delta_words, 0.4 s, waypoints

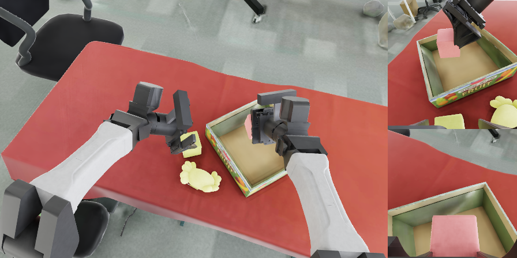R 206 656 378, -14 65 74, 98 0 18, 49. L -7 637 357, 82 53 20, 15 14 -98, 74. Camera 770, 0 86 51, 100 0 0

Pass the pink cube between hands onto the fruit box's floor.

R right 31 down 19 away 35 cw 15 close 41 L left 13 down 38 away 15 tipnear 2 ccw 5 tipleft 3
